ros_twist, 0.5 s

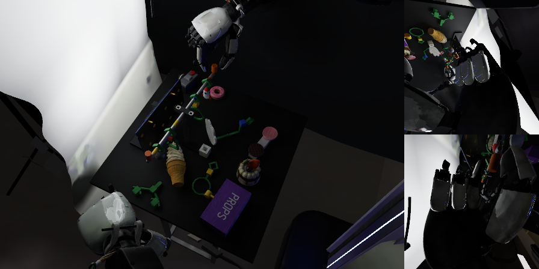R 494 -160 179, -35 55 -76, -78 -62 -9, 33, tips 36 99 71, 38 42 77, 22 74 7, 37 72 -7, 50 71 -23. L 458 317 198, -19 -54 -82, 95 -32 0, 94, tips 19 -131 79, 18 -11 83, 19 -76 9, 34 -74 0, 49 -77 -18. Camera 273 443 832, 21 -50 -84, -92 -40 0

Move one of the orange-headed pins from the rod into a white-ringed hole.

right_twist: {linear: {x: 0.002, y: -0.002, z: 0.001}, angular: {x: 0.02, y: 0.00, z: 0.00}}
right_gripper: {position: 0.000}
right_thumb: {thumb_x: 0.001, thumb_y: -0.019, thumb_z: -0.005}
right_index: {index_x: 0.000, index_y: 0.018, index_z: -0.006}
right_middle: {middle_x: 0.000, middle_y: 0.000, middle_z: 0.000}
right_ring: {ring_x: 0.000, ring_y: 0.000, ring_z: 0.000}
right_little: {little_x: 0.000, little_y: 0.000, little_z: 0.000}
left_twist: {linear: {x: 0.000, y: 0.000, z: 0.000}, angular: {x: 0.00, y: 0.00, z: 0.00}}
left_gripper: {position: 0.094}
left_thumb: {thumb_x: 0.000, thumb_y: 0.000, thumb_z: 0.000}
left_index: {index_x: 0.000, index_y: 0.000, index_z: 0.000}
left_middle: {middle_x: 0.000, middle_y: 0.000, middle_z: 0.000}
left_ring: {ring_x: 0.000, ring_y: 0.000, ring_z: 0.000}
left_little: {little_x: 0.000, little_y: 0.000, little_z: 0.000}
